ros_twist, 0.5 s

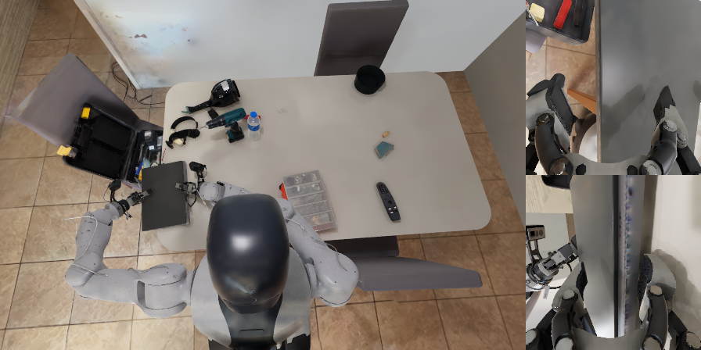R 426 340 36, 32 79 -53, 6 -57 -82, 60. L 407 528 12, 61 -46 -64, 10 -76 64, 92. Camera 55 -39 1241, 32 -1 -95, -5 -100 -1

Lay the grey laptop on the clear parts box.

right_twist: {linear: {x: 0.000, y: 0.004, z: 0.005}, angular: {x: 0.01, y: 0.00, z: 0.00}}
right_gripper: {position: 0.060}
left_twist: {linear: {x: 0.027, y: -0.047, z: -0.002}, angular: {x: 0.01, y: 0.01, z: 0.00}}
left_gripper: {position: 0.093}
